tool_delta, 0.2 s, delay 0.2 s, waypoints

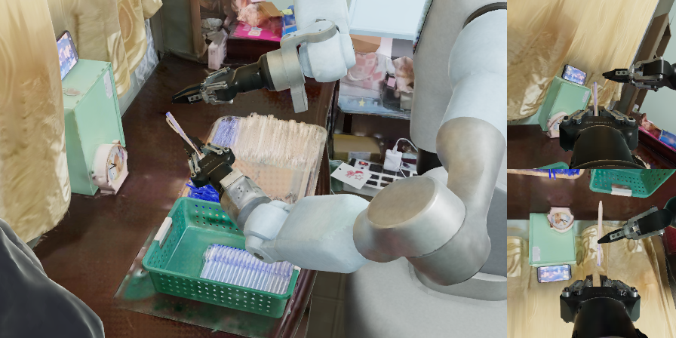R -145 637 989, -95 30 -2, -2 -10 -99, 16. L -132 714 966, -56 -4 83, 78 -38 51, 9. Camera 954, 0 63 77, 100 0 0

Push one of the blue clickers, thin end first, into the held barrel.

R474470447500501499502 L501500500500500500491
